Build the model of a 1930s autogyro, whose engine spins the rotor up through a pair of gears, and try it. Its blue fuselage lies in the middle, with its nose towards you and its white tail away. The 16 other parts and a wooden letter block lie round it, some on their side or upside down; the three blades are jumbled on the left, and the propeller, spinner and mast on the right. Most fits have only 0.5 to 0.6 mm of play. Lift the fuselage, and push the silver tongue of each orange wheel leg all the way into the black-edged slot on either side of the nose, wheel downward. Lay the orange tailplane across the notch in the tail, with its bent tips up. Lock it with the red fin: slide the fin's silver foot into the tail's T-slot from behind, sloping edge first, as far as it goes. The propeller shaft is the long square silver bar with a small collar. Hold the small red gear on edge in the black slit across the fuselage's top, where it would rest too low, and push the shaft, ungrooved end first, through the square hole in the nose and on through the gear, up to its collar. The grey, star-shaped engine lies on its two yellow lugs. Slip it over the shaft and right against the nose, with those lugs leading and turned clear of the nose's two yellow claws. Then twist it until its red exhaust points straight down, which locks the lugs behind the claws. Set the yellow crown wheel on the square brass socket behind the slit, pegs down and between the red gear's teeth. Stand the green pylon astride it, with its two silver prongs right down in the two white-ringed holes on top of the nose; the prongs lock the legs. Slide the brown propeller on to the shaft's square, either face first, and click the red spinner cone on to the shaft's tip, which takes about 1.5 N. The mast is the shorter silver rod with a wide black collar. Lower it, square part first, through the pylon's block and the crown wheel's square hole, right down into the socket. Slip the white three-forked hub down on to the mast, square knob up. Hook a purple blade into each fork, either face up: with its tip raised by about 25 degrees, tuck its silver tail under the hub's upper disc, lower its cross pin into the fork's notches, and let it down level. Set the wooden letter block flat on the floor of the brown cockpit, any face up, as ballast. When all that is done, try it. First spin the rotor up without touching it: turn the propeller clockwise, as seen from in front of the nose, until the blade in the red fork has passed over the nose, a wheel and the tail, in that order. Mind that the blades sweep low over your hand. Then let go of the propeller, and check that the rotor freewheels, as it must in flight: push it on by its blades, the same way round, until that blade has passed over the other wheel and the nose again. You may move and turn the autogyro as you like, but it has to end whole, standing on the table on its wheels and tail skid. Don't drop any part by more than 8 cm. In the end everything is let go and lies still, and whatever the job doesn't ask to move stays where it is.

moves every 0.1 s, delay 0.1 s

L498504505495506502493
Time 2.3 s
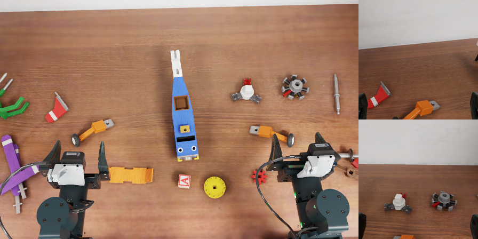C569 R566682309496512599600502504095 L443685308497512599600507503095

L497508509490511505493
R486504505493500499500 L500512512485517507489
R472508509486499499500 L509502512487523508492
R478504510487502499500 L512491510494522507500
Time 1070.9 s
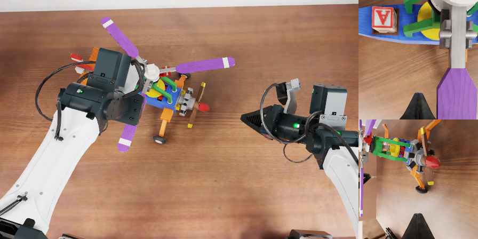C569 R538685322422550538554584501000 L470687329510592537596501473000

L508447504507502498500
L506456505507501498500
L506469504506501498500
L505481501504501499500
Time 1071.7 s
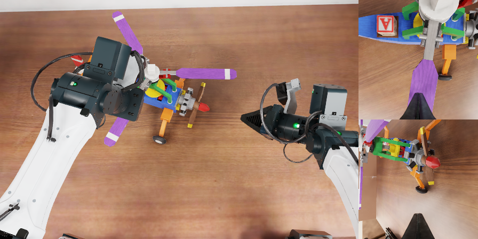C569 R538685322422550538554584501000 L472677329511592539596501472000

L502490500503500499500
L501495499
L501498500
hold
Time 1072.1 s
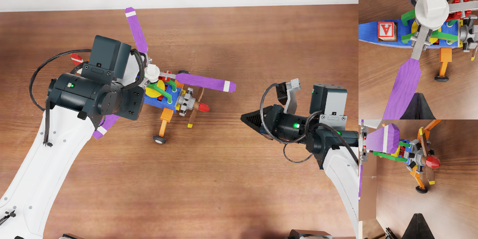C569 R538685322422550538554584501000 L472674329512590541596501471000

hold
hold
hold
hold
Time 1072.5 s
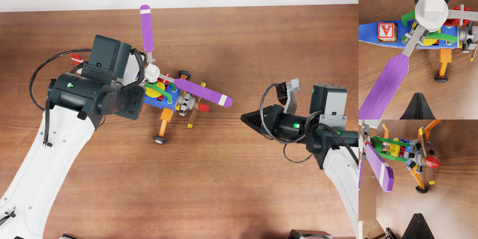C569 R538685322422550538554584501000 L473674329512590541596500471000

hold
hold
hold
hold
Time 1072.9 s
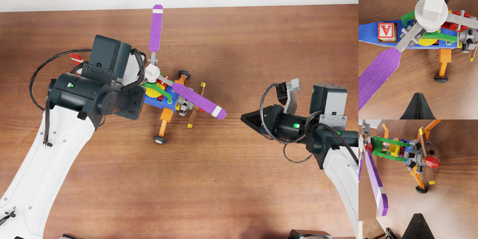C569 R538685322422550538554584501000 L473674329512590541596500471000

hold
hold
hold
hold
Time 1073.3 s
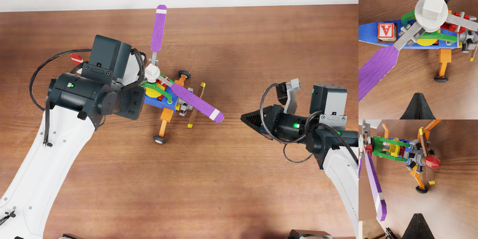C569 R538685322422550538554584501000 L473674329512590541596500471000

L492490509500497500500
L484479518500494500500
L480486526501493500500
L478501526500492500500
L480513520498494501500
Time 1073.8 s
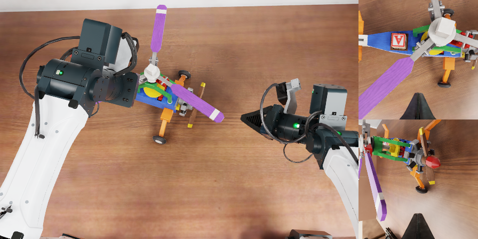C569 R538685322422550538554584501000 L469668334510589544597500476000

L485512517498495500500
L488510514499496500500
L491510512
L492511511500498500500
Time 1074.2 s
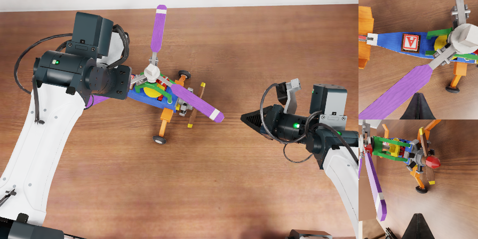C569 R538685322422550538554584501000 L465670338507590542598501482000

L492513509
L491515507499498500500
L491518506498498501500
L492521504496498501500
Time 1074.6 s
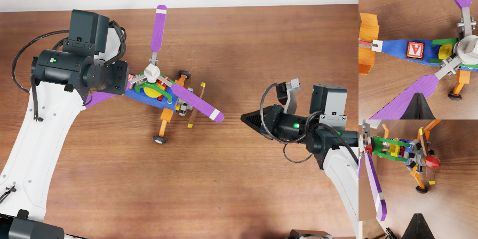C569 R538685322422550538554584501000 L463670341507588546599500484000

L493521501495498501500
L494520500495499501500
L494517499496499501500
L495517499496499501500
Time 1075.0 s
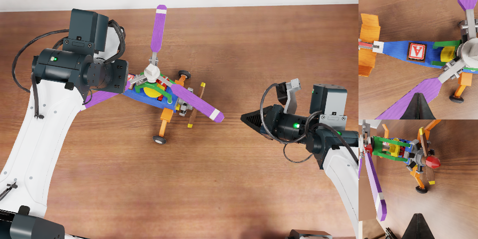C569 R538685322422550538554584501000 L463671342507589545599500484000

L495517499496499501500
L495517499496499501500
L496514499497499501500
L497508500
L499503500
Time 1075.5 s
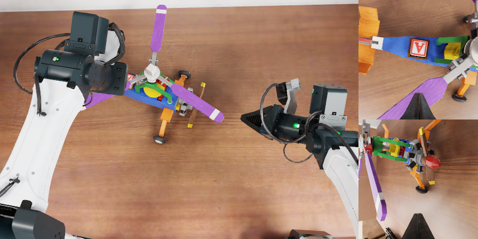C569 R538685322422550538554584501000 L462675341506590543599501485000

hold
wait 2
L496503513500499500500
L493506526500497500500
L494512524
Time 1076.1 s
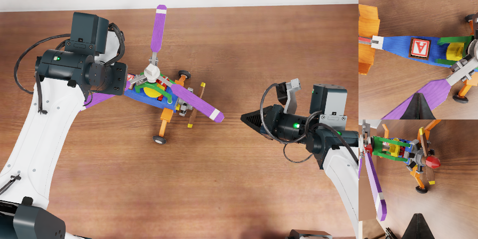C569 R538685322422550538554584501000 L460678344505591540599501487000

L498511517503499500500
L501510504504501499500
L501518493
L503511481500502500500
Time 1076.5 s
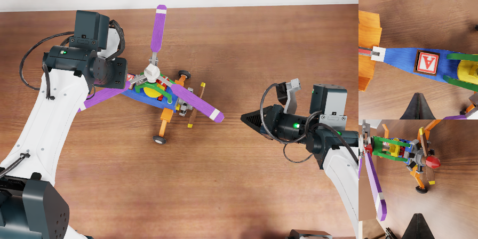C569 R538685322422550538554584501000 L460684348505591542599501488000

L506497474501503500500
L513486470504505499500
L518482470505507499500
L522485472504508499500
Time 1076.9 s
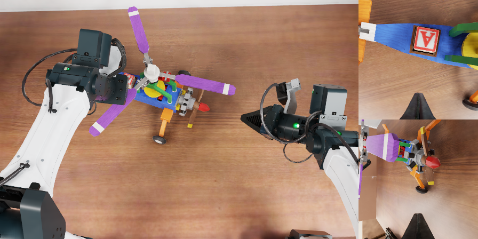C569 R538685322422550538554584501000 L461689340505592539599501486000

L522489476503508499500
L519491481503508499500
L518491484503507499500
L517489487503507499500
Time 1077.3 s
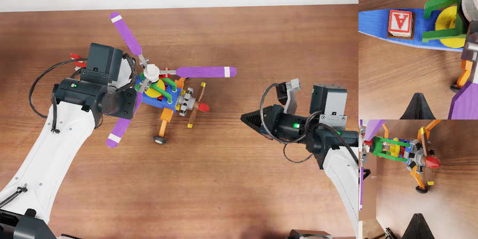C569 R538685322422550538554584501000 L466688333508592539598501479000

L518488489503507499500
L515479491503506499500
L512470491503505499500
L508458495503503499500
